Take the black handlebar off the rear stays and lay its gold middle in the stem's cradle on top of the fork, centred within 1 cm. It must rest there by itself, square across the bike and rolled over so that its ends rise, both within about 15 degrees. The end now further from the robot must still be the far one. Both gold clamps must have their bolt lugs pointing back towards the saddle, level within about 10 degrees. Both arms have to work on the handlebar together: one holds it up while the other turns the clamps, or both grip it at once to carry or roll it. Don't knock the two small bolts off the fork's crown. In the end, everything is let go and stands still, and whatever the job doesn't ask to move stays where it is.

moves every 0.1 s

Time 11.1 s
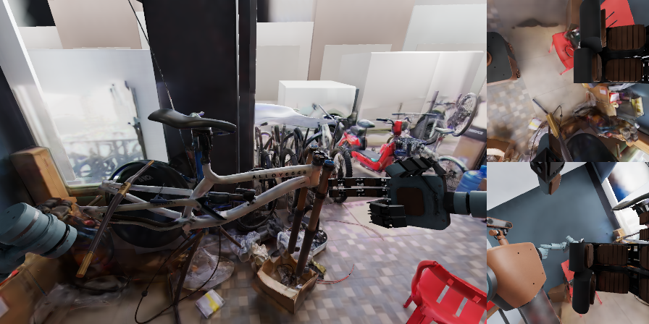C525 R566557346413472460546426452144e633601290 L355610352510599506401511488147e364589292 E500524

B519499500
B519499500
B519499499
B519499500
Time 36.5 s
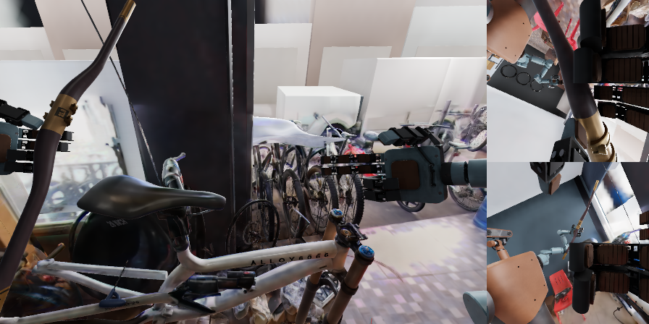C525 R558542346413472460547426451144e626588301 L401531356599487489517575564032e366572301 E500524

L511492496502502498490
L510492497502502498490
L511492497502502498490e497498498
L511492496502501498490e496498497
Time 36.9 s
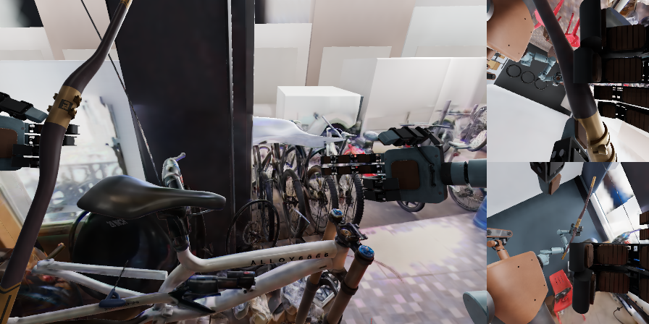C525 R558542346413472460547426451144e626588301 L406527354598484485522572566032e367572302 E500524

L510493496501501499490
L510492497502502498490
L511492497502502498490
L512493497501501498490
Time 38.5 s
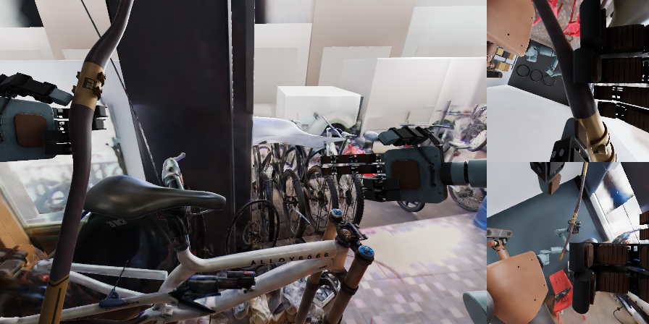C525 R558542346413472460547426451144e626588301 L426517349594477476533563570032e376570306 E500524

L513495497502502499490
L512495497
L512496497501501499490
L513496497
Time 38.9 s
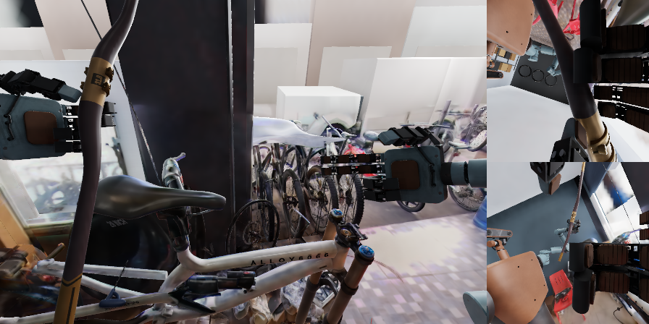C525 R558542346413472460547426451144e626588301 L432516348593476474536561571032e379570307 E500524

L513496497502501499490
L513496497
L513497498502501499490
L514496497
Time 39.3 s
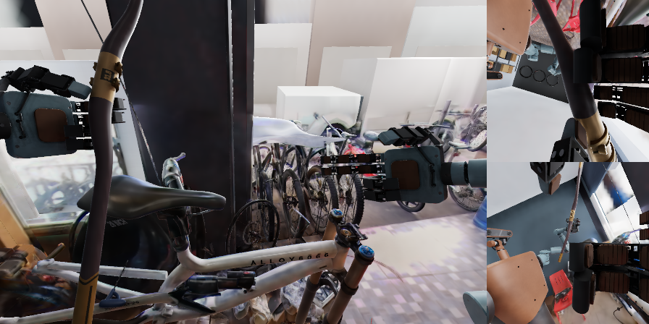C525 R558542346413472460547426451144e626588301 L437514347593475472537558572032e382570308 E500524

L513497497501502499490
L512497497
L513497498501501500490
L514497497502501500490e515501503
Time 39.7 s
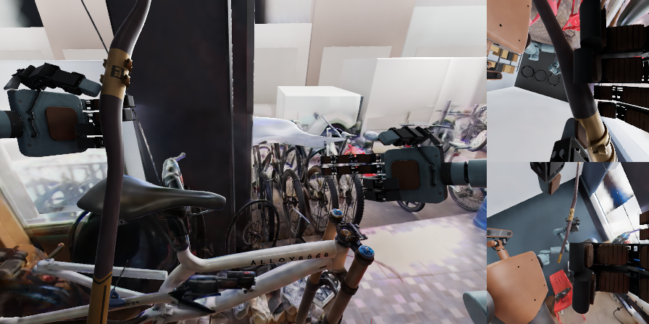C525 R557542346413472460547426451144e626588301 L443513346592475470539557573032e386570309 E500524

L513498497502501499490e516503503
L514497497
L514498498501501499490
L514498497502502499490
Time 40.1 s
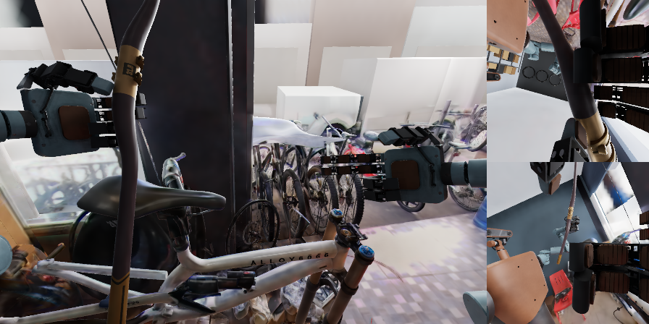C525 R557542346413472460547426451144e626588301 L448512345591475468541554573032e391571310 E500524

L513498498
L512498498502501500490
L513498497e515503501
L514499498501501499490e517503501
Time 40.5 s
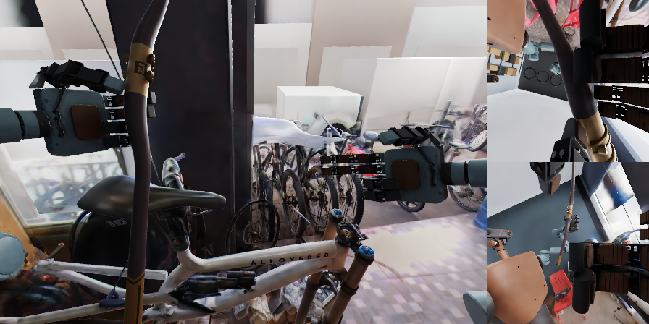C525 R557542346413472460547426451144e626588301 L455511344591475466542552574032e397572310 E500524

L515499497
L514500498502501500490
L514499498
L513499498501501499490
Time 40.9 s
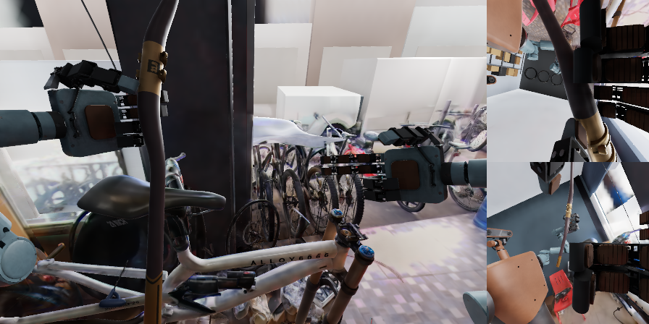C525 R557542346413472460547426451144e626588301 L461511344590475464544550575032e401573310 E500524

L513499498e517504499
L513499497502501500490e518504499
L514499497
L514501499501501499490
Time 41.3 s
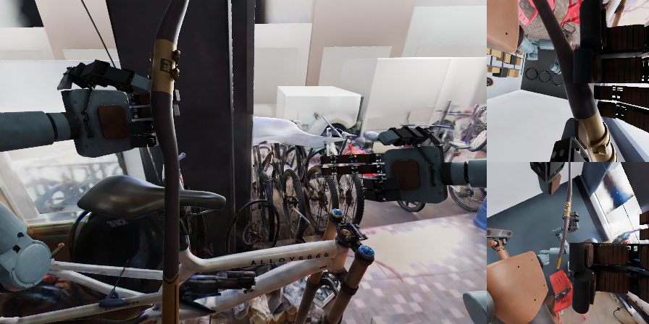C525 R557542346413472460547426451144e626588301 L466511343589475463545548576032e407574310 E500524

L514501498
L514501498501501500490
L514501498
L513502499501501499490e517507496
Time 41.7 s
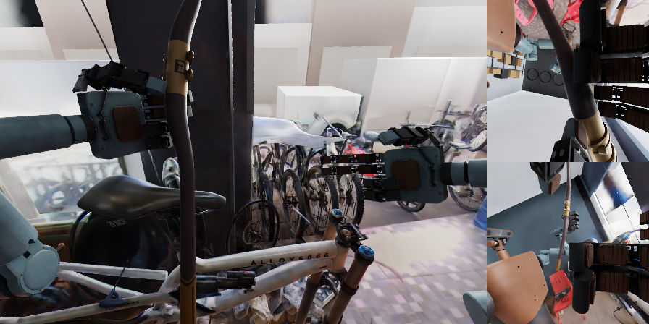C525 R557542346413472460547426451144e626588301 L472512342589476461546546576032e411576309 E500524

L514501499e518507495
L513501498501501499490
L513502498
L513503499501501500490
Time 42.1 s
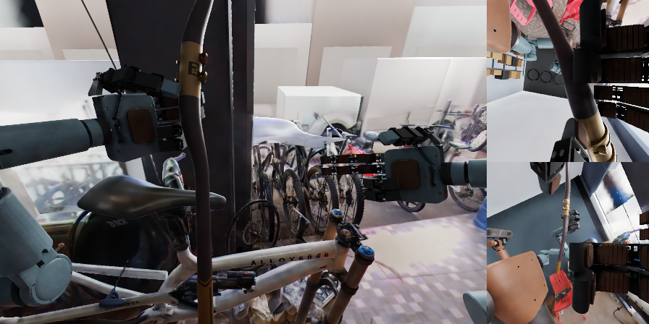C525 R557542346413472460547426451144e626588301 L478512342588475460547544576032e417579307 E500524

L514503499
L514503499501500500490e516507494
L514503499502501500490e517508493
L514502499
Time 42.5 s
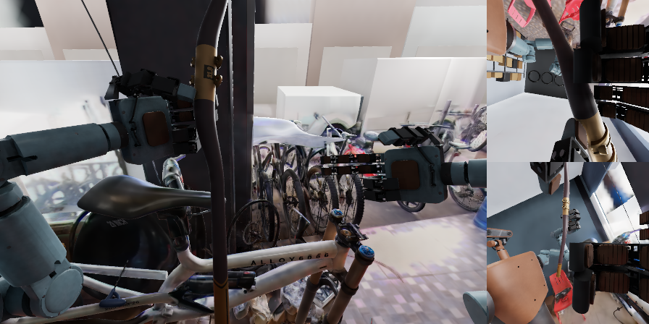C525 R557542346413472460547426451144e626588301 L484514342588476459548543577032e422582305 E500524

L513503499501501499490
L513503499
L512505500
L512505500501500500490
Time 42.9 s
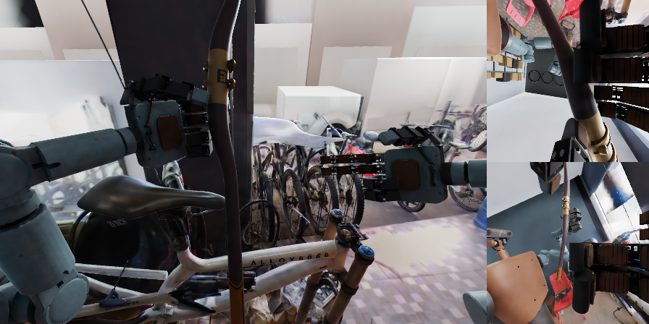C525 R557542346413472460547426451144e626588301 L489515342587476458549541577032e425584303 E500524

L513506500e511509492
L513506500501501500490e512509492
L513505500
L512506501
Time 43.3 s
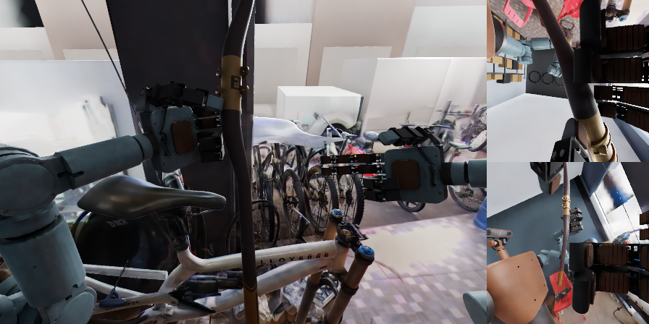C525 R557542346413472460547426451144e626588301 L495518342587477457549540578032e429588301 E500524

L512506500501501500490
L512505500
L511507501
L511508501501500500490
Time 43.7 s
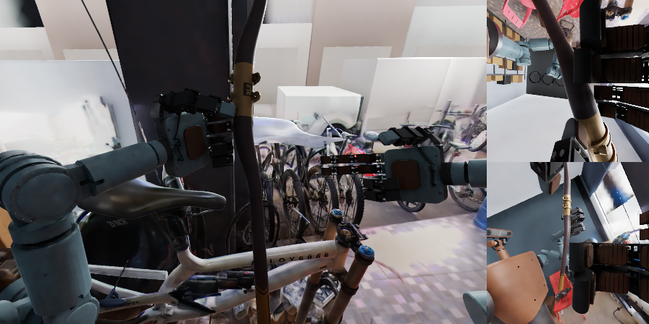C525 R557542346413472460547426451144e626588301 L500521343587477456549539578032e430590298 E500524

L511509501
L511509502
L511508502501500500490
L511509501
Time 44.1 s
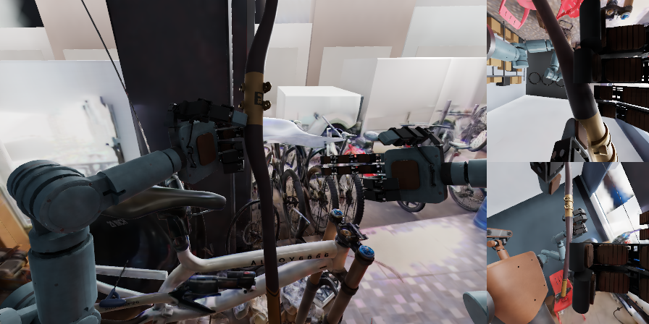C525 R557542346413472460547426451144e626588301 L504524344587478456549538578032e431593296 E500524

L511510501
L510508502500501500490
L509508502
L509510503
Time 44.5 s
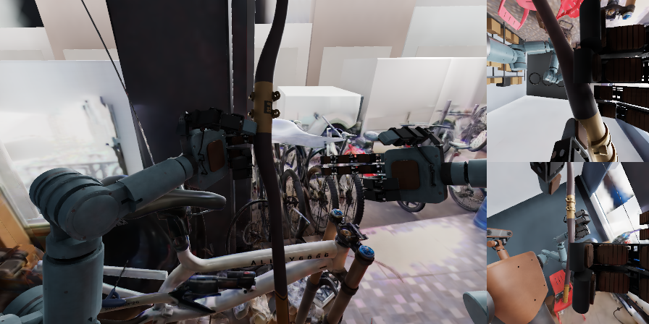C525 R557542346413472460547426451144e626588301 L509528345587478455550537578032e432596294 E500524

L509511503501500500490
L509510502
L509511503
L509510503
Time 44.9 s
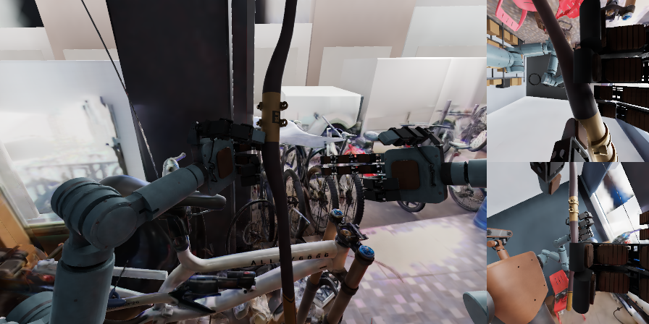C525 R557542346413472460547426451144e626588301 L512532346587478455550536579032e432598292 E500524

L508510503
L508510502e495504499
L508510502501500499490e494504499
L508511503
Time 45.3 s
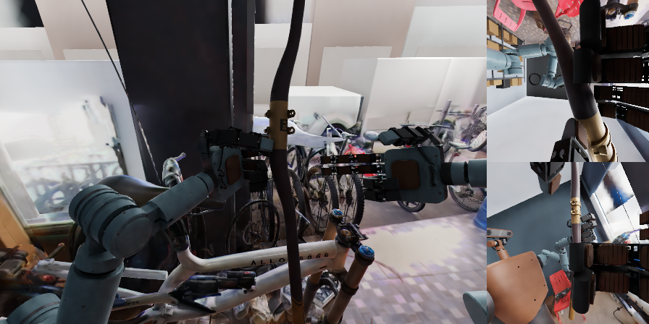C525 R557542346413472460547426451144e626588301 L516537347586478455550535579032e432600291 E500524

L507512504
L507511504
L507511503
L507511503
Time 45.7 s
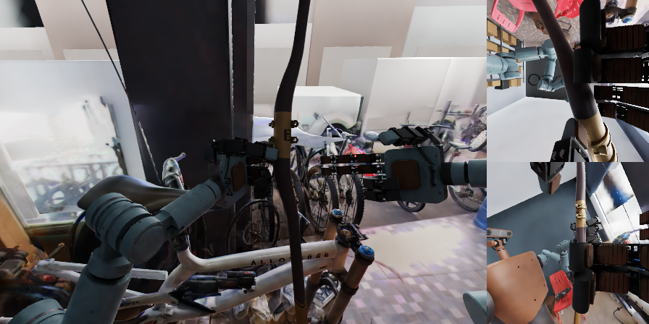C525 R557542346413472460547426451144e626588301 L519542349587478455550535579032e431603289 E500524

L507512503
L507511503
L506511503
L506511504
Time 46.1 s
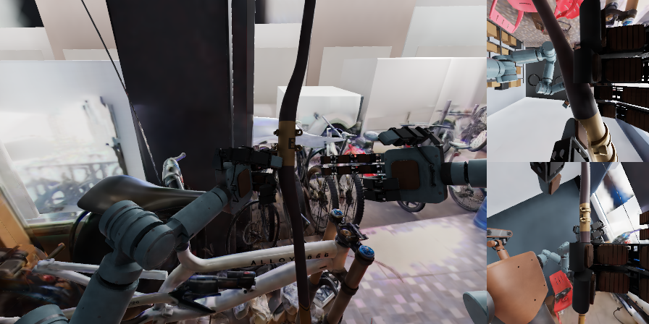C525 R557542346413472460547426451144e626588301 L522547350587478455550535579032e432604287 E500524

L506512504
L506512503
L506511504501500500490
L506511504
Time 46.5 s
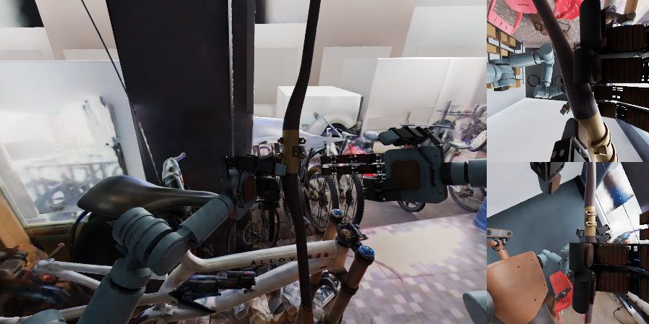C525 R558542346413472460547426451144e626588301 L524552352587478455550534579032e432606286 E500524

L506512503
L506511503
L504506502e497498502
L503505502e496498503
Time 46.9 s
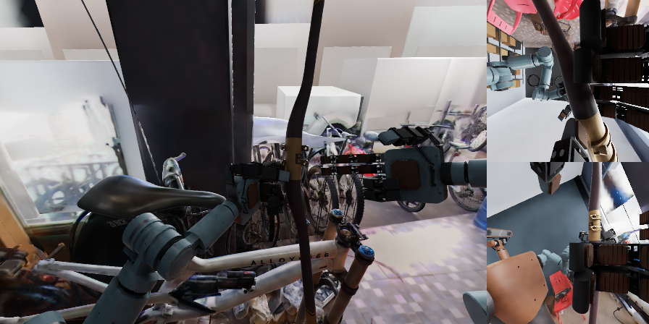C525 R558542346413472460547426451144e626588301 L527556353586478455550535579032e432607285 E500524

L504507502
L504508502
L503508502
L503506502
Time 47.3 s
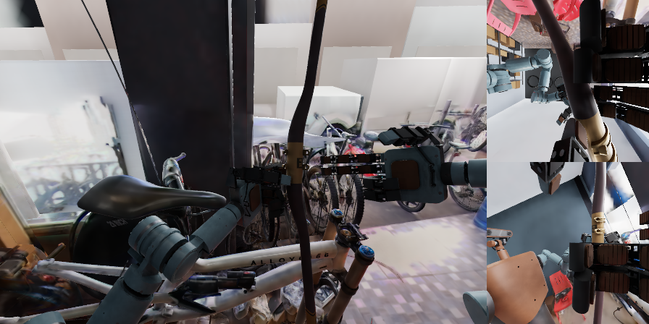C525 R558542346413472460547426451144e626588301 L528560354587478455550535580032e432607285 E500524

L503505502
L503505502
L503505501
L502504501
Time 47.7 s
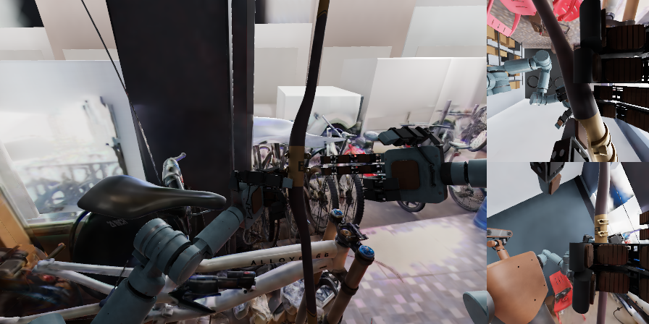C525 R558542346413472460547426451144e626588301 L529562355587479455550535579032e432607284 E500524

L502503501
L502503501501500500490
L501503501
L501502501
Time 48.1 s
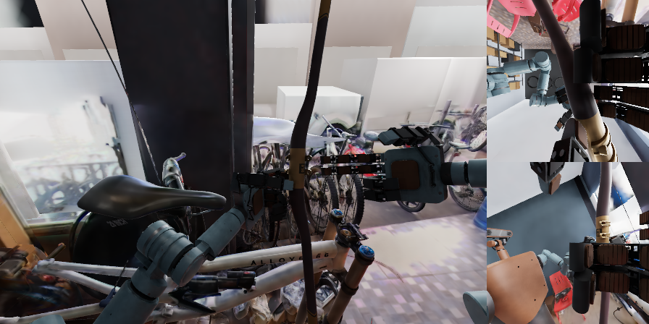C525 R558542346413472460547426451144e626588301 L530563356587479455550534580032e432607284 E500524

L501502501
L501502501
L502501500
L501501500
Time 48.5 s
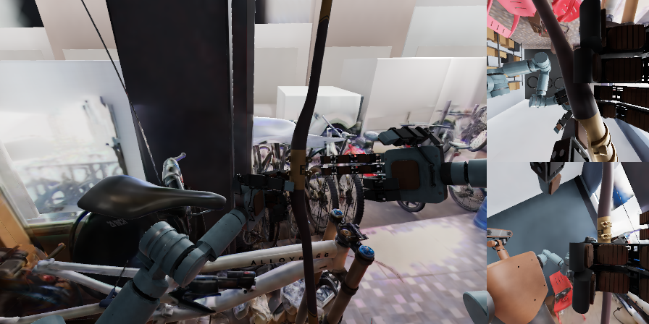C525 R558542346413472460547426451144e626588301 L530564356587479455550534580032e433607284 E500524

L501502500e496498504
L501502501e496498504
L501502501
hold
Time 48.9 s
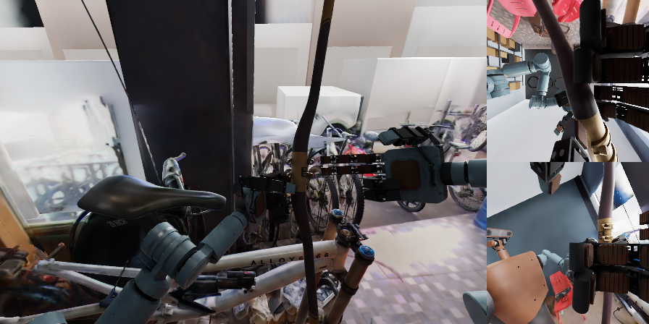C525 R558542346413472460547426451144e626588301 L531565356587479454550534580032e432607285 E500524

L501501500
L501502501
L501502501
hold
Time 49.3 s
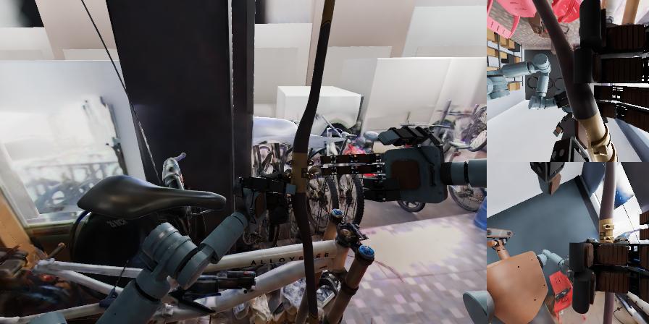C525 R558542346413472460547426451144e626588301 L531566356587479455550534580032e432607284 E499525

hold
hold
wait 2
E425533
E425533
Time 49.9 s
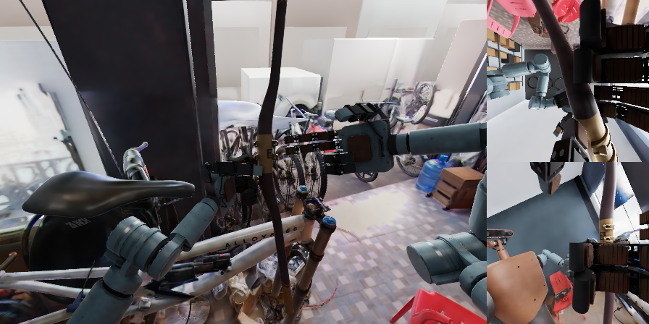C529 R539542352420472447553426459144e614588318 L512566358592479468537534586032e425607272 E490529

E471512
hold
hold
hold
R498500495500501501500
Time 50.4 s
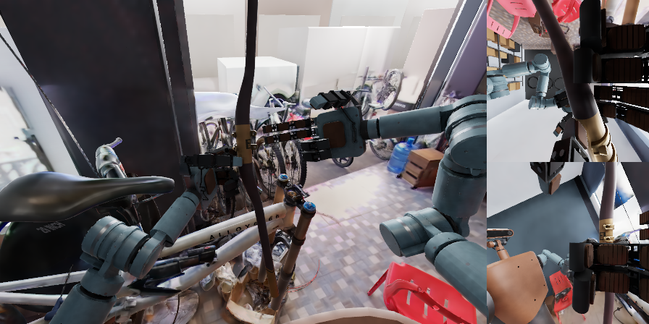C531 R528541354426471440558427464144e605588328 L500566358595479478529534590032e422607264 E485531

R497500490500503501500
R497500489500503501500
R498500491499502501500
R498500492500502500500
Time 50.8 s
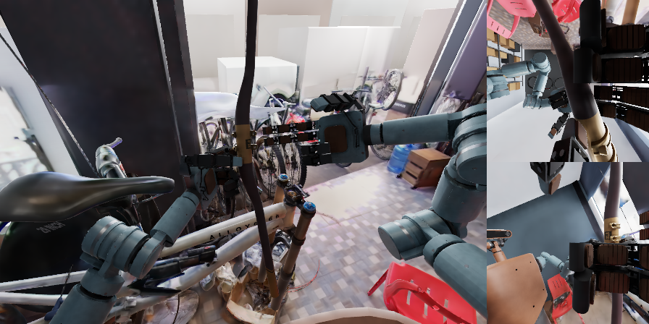C531 R527541350424469443557427462144e604589328 L500566358595479478529534590032e422607264 E485531

R497500492500502500500
R498500493500502501500
R498499494
R497499495
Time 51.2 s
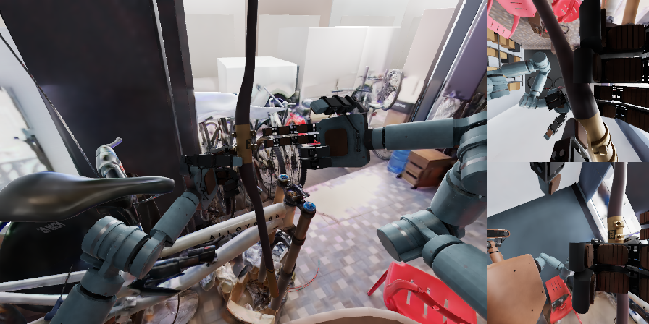C531 R526541348423469445557428461144e603589328 L500566358595479478529534590032e422607264 E485531

R497499496
R497499496
R497498496
R498498497
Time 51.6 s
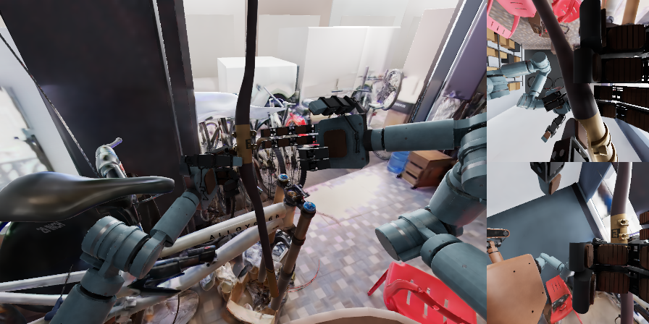C531 R525541346423469445557428461144e602588329 L500566358595479478529534590032e422607264 E485531

R498499497e492500501
R498499497500501500500e491500501
R498498497
R498499498
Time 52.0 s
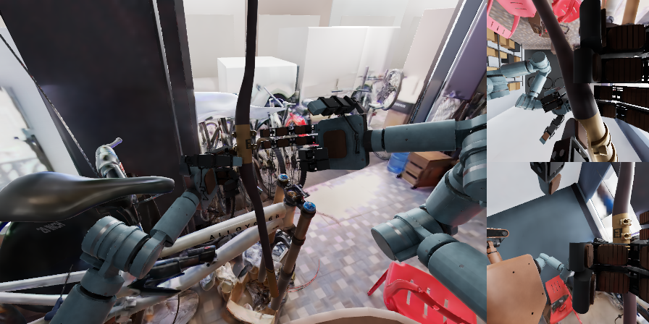C531 R524541345422468446557428461145e599588329 L500566358595479478529534590032e422607264 E485531

R498499498
R498499498
R498499499
R499499499
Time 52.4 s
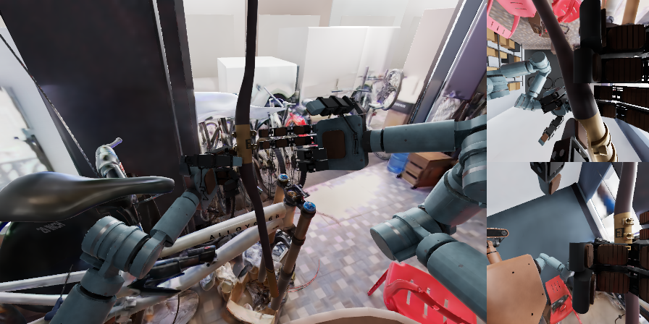C531 R523541344422469446557428461145e598588329 L500566358595479478529534590032e422607264 E485531

R499499498
R498498498
R498498498
R498498498
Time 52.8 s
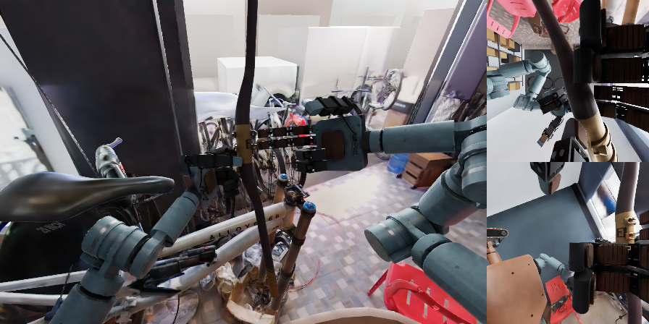C531 R522540344422468446557428461145e595588329 L500566358595479478529534590032e422607264 E485531

R498499498
hold
Re495502500
Re495502500
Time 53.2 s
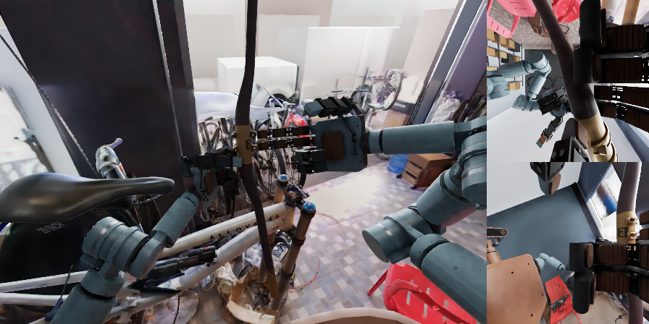C531 R522541343422469446557428460145e594588329 L500566358595479478529534590032e422607264 E485531

hold
hold
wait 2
R498497496
R496496493
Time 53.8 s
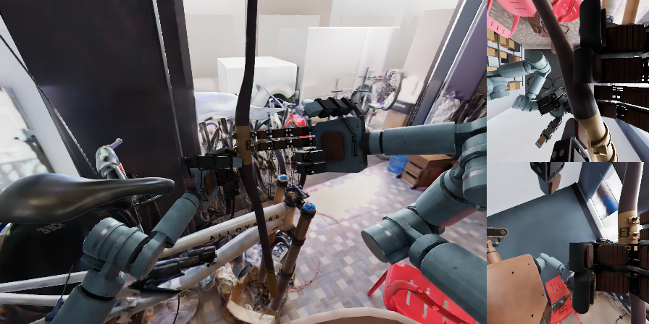C531 R521541342422468446557428460145e593588329 L500567358595479478529534590032e422607264 E485531

R498496493
R500497494
R499496494
R499497494
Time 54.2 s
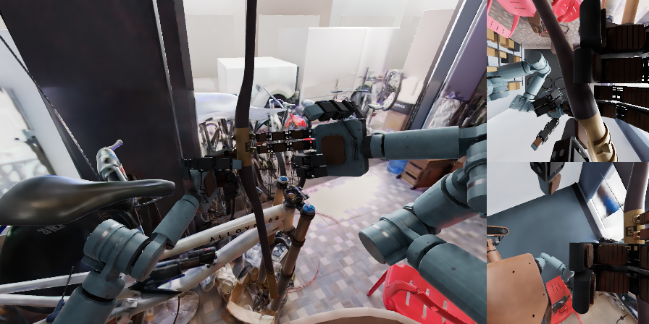C532 R519543338422468445557428461145e589590328 L497570357595479478528534590032e420609261 E485531

R499497495
R498497495
R497497495
R497497495
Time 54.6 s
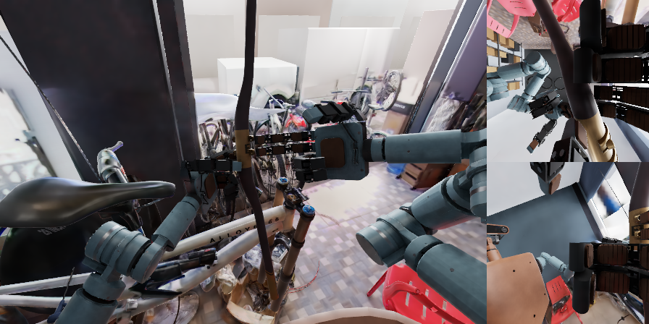C532 R518543337422468445557428461145e588590328 L497571357595479478528534590032e420610261 E485531

R497498495
R496497496
R496497496
R496498496
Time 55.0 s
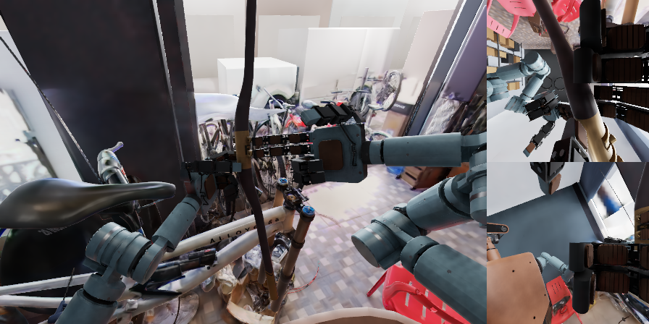C532 R517544335422468445557428461145e584590328 L497572357595479478528534590032e420610261 E485531

R495498496
R495498497
R497499498
hold
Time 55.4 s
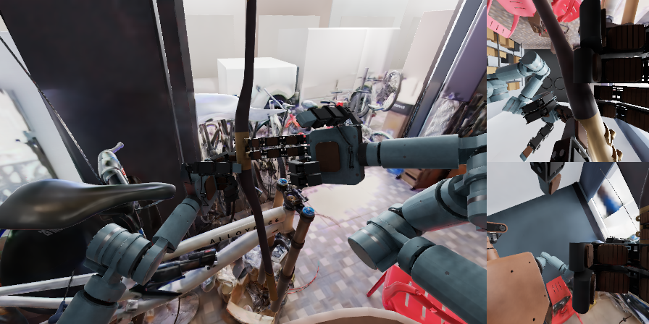C532 R518546334422468446557428461145e585592328 L500574358595479478528534590032e423612261 E485531

R504498499
R508498499
R508498499
R507498499
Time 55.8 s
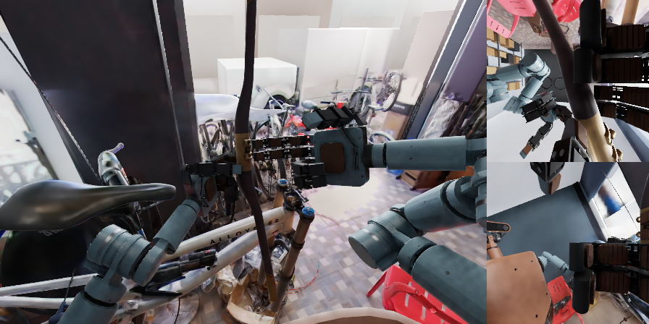C532 R520546333423468445557428461145e586592328 L500575358595479478528534590032e423612261 E485531

R507498501e515498502
R506499502e518499502
R506501503
R506499502
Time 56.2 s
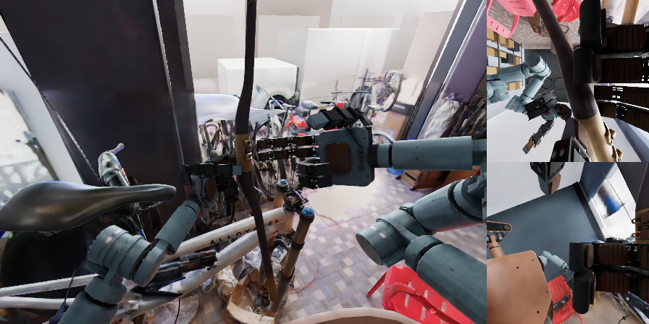C532 R523546334422468445557428461145e591592328 L500575358595479478528534590032e423613261 E485531

R505499502
R504500502
R504500501
R503499501e510499501
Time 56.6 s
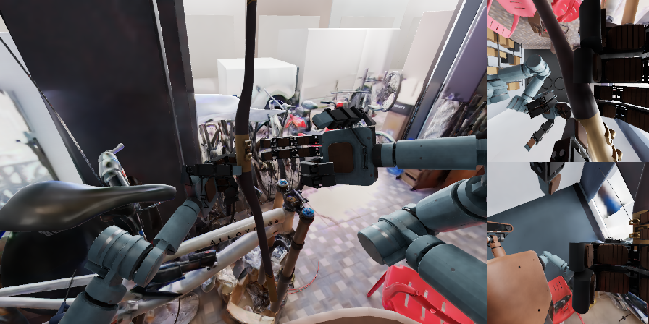C532 R525546334423468445557428461145e592592328 L500576358595479478528534590032e423613261 E485531

R503499501e511499501
R503500502
R502500501
R502500501
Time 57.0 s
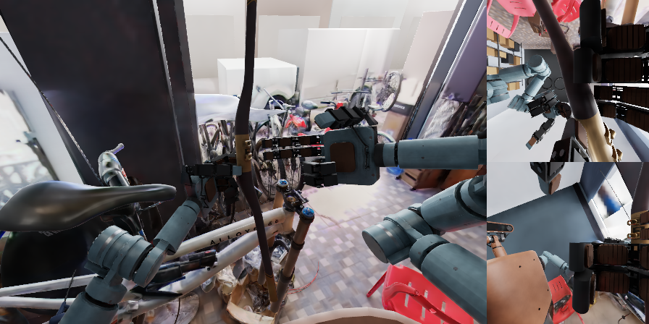C532 R526546335422468445557428461145e595592328 L500576358595479478528534590032e423613261 E485531

R503499501
R503499501
R502500501
R502500501
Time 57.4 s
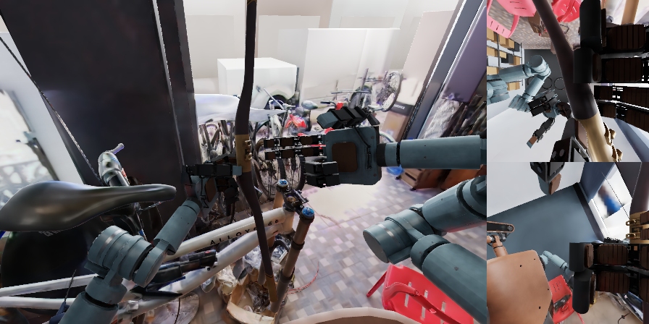C532 R527546335423469445557428461145e596593328 L500576358595479478528534590032e423613261 E485531

R502499501
R503499501
R503500501e507500500
R502500501e507500500
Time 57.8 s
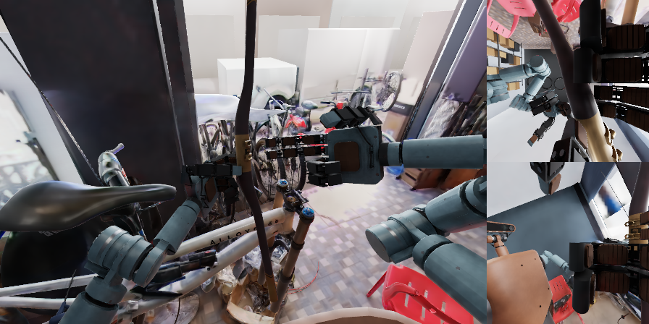C532 R528546335423469445557428460145e597593328 L500576358595479478528534590032e423613261 E485531

hold
hold
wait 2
R496499498
R492498497
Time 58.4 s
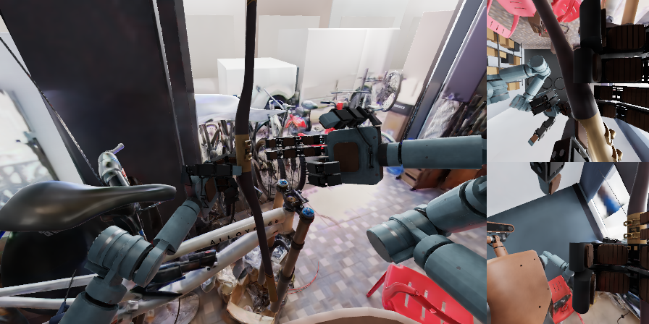C532 R527547335422468446557428461145e598593328 L500576358595479478528534590032e423613261 E485531

R491499497
R492499497
R493499498500499500500
R493499498
